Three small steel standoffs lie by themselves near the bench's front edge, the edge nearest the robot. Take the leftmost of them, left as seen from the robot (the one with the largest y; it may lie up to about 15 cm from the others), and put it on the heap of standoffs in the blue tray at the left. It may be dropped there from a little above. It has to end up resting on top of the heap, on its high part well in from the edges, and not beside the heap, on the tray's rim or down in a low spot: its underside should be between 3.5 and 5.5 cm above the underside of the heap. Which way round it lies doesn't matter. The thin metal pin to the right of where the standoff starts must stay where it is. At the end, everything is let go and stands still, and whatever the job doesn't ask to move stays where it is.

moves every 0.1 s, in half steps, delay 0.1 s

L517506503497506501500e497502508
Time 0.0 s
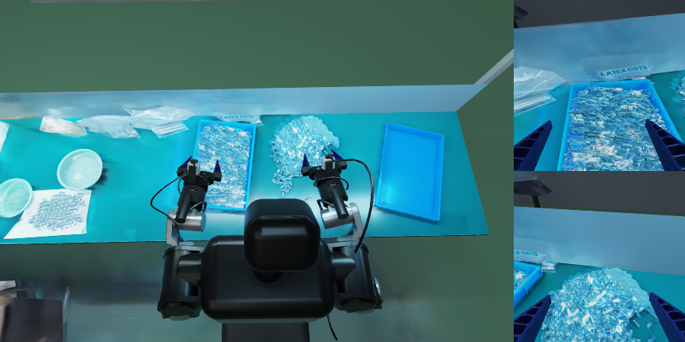C570 R563772371485526595598496517104e588765242 L451779367511531594599502487104e441769238

L561526512492520502500e491506530
L616548518482540506500e480510558
L663566510476560511500e474508587
L687570492475576517500e471502607
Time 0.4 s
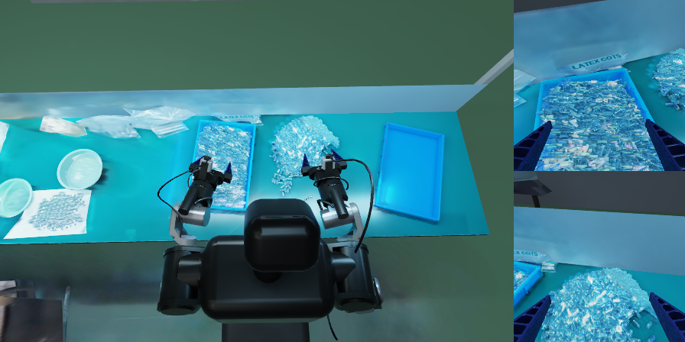C570 R563772371485526595598496517104e588765242 L468787369530540587594503466104e439769245

L685576465474586526500e471494621
L659574442475592532500e473480630
L616570424477592537500e478468630
L563560422480586539500e482458623
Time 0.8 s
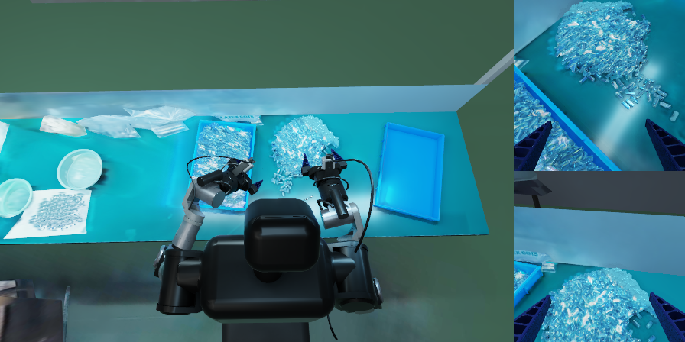C570 R563772371485526595598496517104e588765242 L504802358564563545554506416104e433767269

L520544430485578535500e485452606
L489530446486564529500e490452588
L476518464490544524500e495460565
L480508483495526516500e497474538
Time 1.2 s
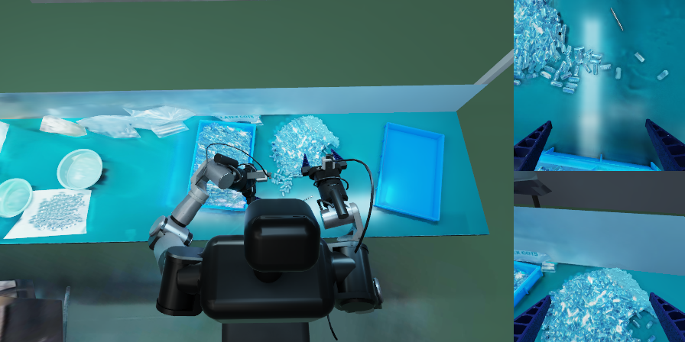C570 R563772371485526595598496517104e588765242 L508811343558581500499501400104e430758290

L492502495499510506500e499488516
hold
hold
hold
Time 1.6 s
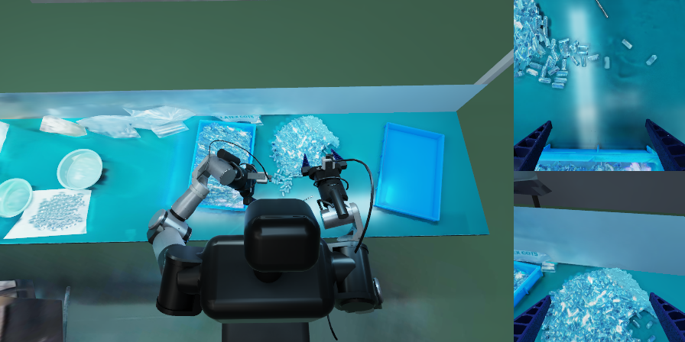C570 R563772371485526595598496517104e588765242 L507811343556583497494500400104e430756293

hold
L519506496500500500460
L541512490500500500460
L566522485498502499460
L576528484498502499460
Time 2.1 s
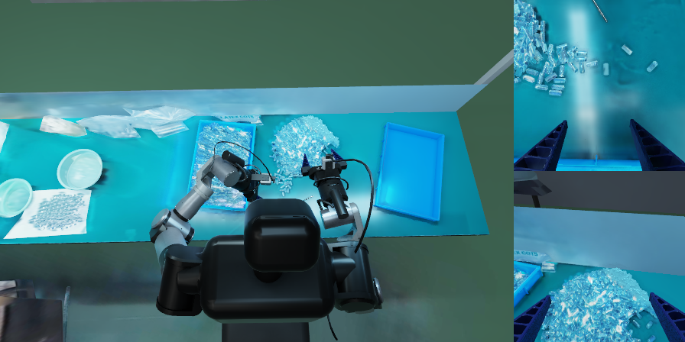C570 R563772371485526595598496517104e588765242 L512813341556583497495500400064e433757294

L572534483500502500466e539504513
L562536484500502500483e533500511
L545536488
L537532490
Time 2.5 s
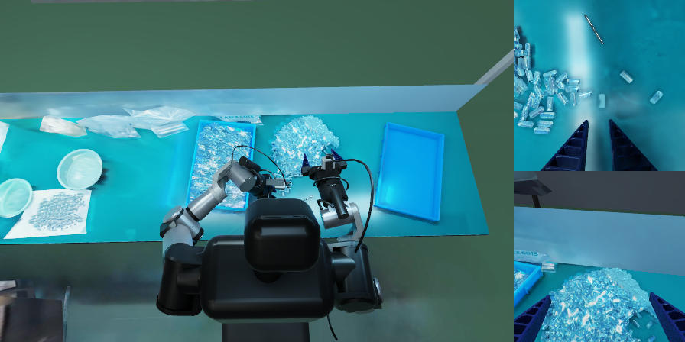C570 R563772371485526595598496517104e588765242 L527821338556583496493500400024e442758296

L522524495
L514516497e501492513
L507508500e494490513
L497504501
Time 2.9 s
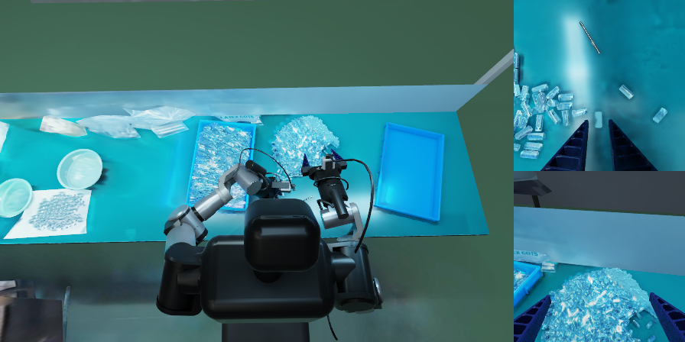C570 R563772371485526595598496517104e588765242 L530824337556583496493500400024e444758296

hold
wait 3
L500512500
L500522500
L499520497
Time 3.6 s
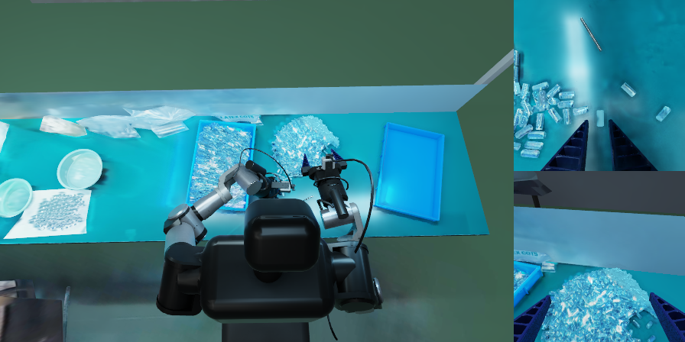C570 R563772371485526595598496517104e588765242 L530825338556583497493500400024e444758297

L500516496
L501516498e494490510
L501518498e493488515
L494516501
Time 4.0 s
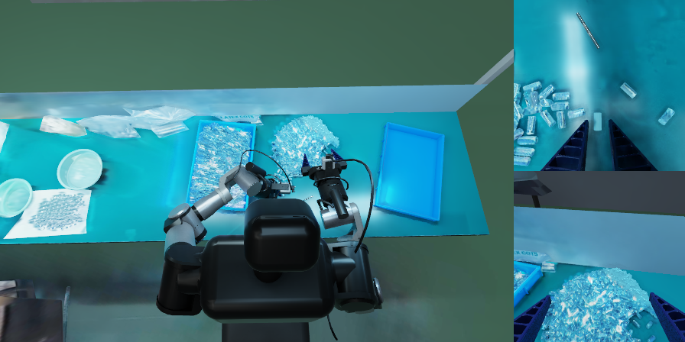C570 R563772371485526595598496517104e588765242 L530829337556583496493500400024e444758297

L498514499
L500514500
L501510498500500500475
L502504497500500500476e497494505
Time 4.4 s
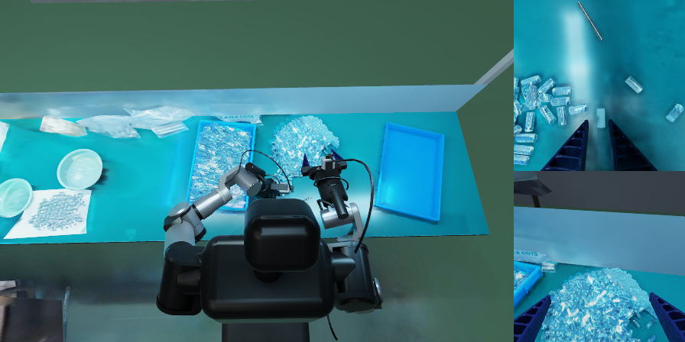C570 R563772371485526595598496517104e588765242 L529831338556583497494500400017e444757298

L502502497500500500490e496494507
L498500499500500500492
L500500500500500500492
L500500500500500500492
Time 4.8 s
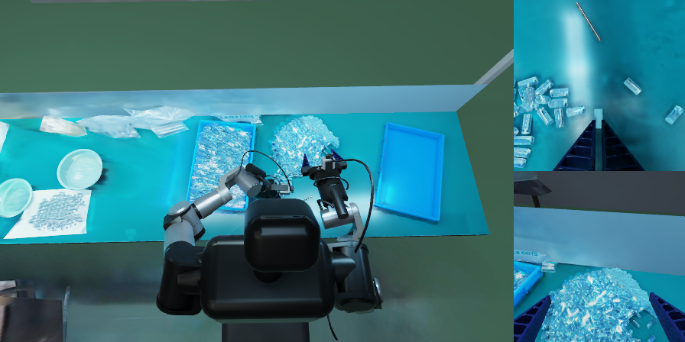C570 R563772371485526595598496517104e588765242 L530832337556583497494500400009e443756299

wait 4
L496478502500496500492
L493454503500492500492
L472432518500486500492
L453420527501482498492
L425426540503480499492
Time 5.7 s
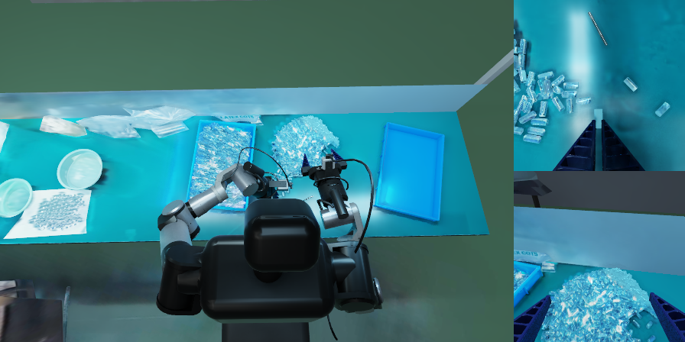C570 R563772371485526595598496517104e588765242 L526821339556583500502499400009e437754299

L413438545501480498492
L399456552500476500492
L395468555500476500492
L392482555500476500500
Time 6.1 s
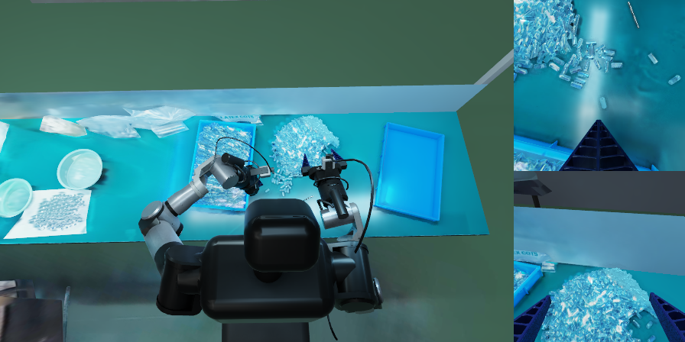C570 R563772371485526595598496517104e588765242 L504809351555583511520499402000e422748297

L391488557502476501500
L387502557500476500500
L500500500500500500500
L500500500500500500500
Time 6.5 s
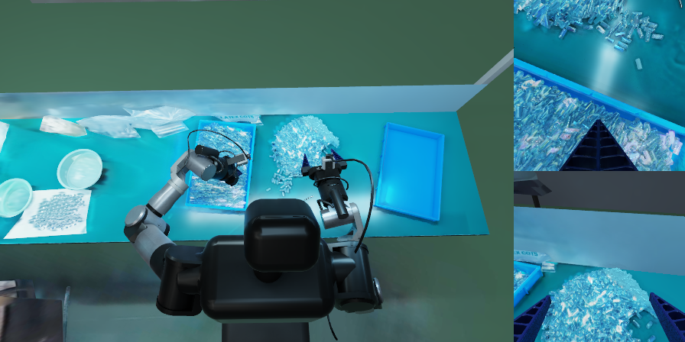C570 R563772371485526595598496517104e588765242 L487808359553583518532500405000e415745294

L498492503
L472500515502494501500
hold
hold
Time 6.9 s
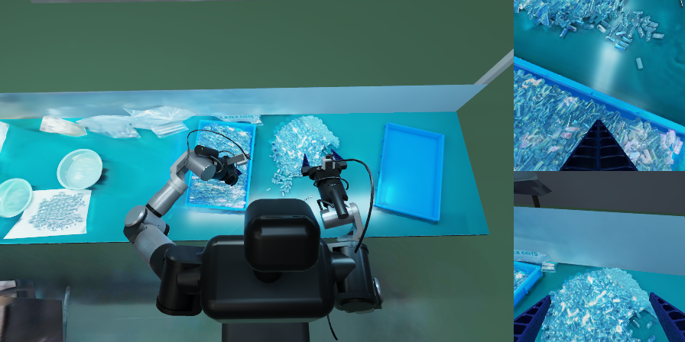C570 R563772371485526595598496517104e588765242 L487808360553583518532500405000e415745294

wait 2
L520508494498498503527
L539514487496494507527
L564522476495494511518
L574528473494492513500
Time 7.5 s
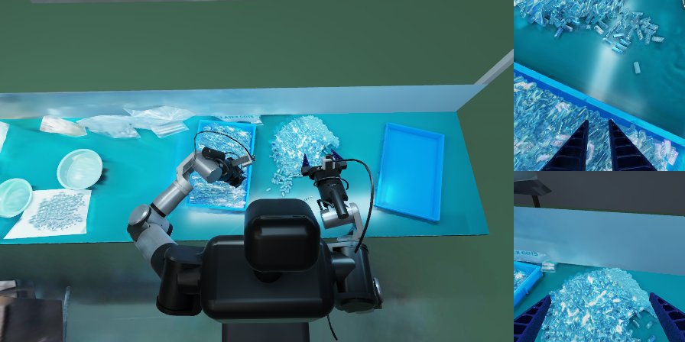C570 R563772371485526595598496517104e588765242 L492810358549585519536500407025e419747295

L583536469493490515500
L580542470492490516500
L569546472493492515500
L555548480494492513500
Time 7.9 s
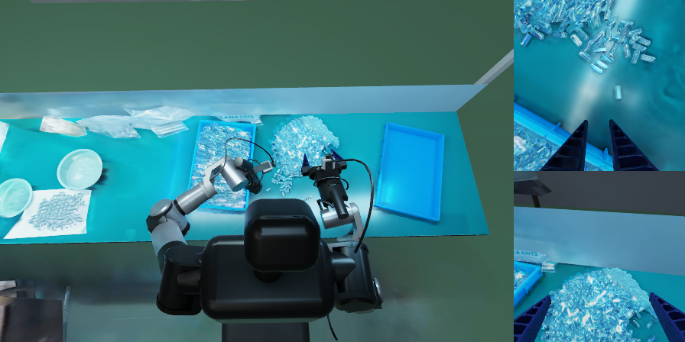C570 R563772371485526595598496517104e588765242 L508818352539591518543499410026e432751300

L537544486495492511500
L525536490496494510500
L513526494496496507500
L509518496
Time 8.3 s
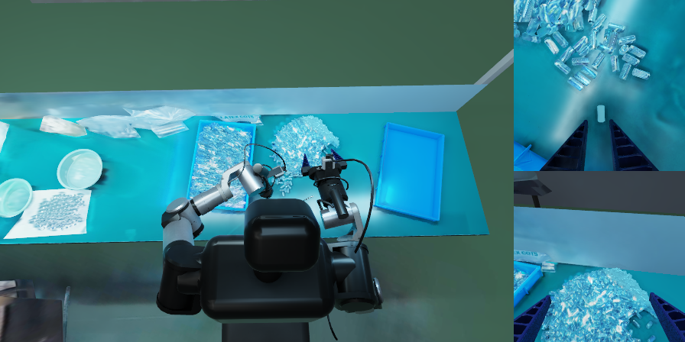C570 R563772371485526595598496517104e588765242 L516826349532593516547500412026e443754301

L502510501
hold
hold
hold
